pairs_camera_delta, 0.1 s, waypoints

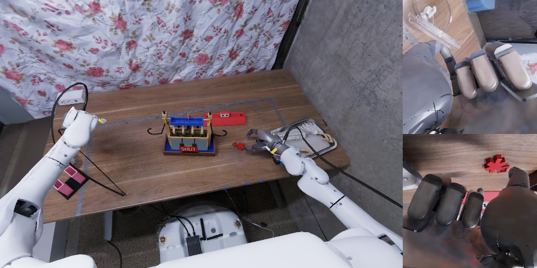R 227 44 968, -50 34 80, -33 78 -54, 57, tips -51 -123 239, -52 -191 244, -20 -140 138, -1 -142 133, 16 -150 128. L -548 35 881, -56 77 30, -64 -63 44, 0, tips -75 157 207, -76 168 212, -43 153 124, -25 150 119, -9 162 112. Camera 878, 0 -57 -83

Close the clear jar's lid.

R: position x=+0 y=+0 z=-1 rotation rx=+0.0 ry=-0.1 rz=-0.1 grip=+3 thumb thumb_x=+0 thumb_y=+0 thumb_z=+0 index index_x=+0 index_y=+1 index_z=+0 middle middle_x=+0 middle_y=+0 middle_z=+0 ring ring_x=+0 ring_y=+0 ring_z=+0 | L: position x=-14 y=+19 z=+4 rotation rx=+2.1 ry=+1.9 rz=-1.9 thumb thumb_x=+0 thumb_y=+0 thumb_z=+0 index index_x=+0 index_y=+0 index_z=+0
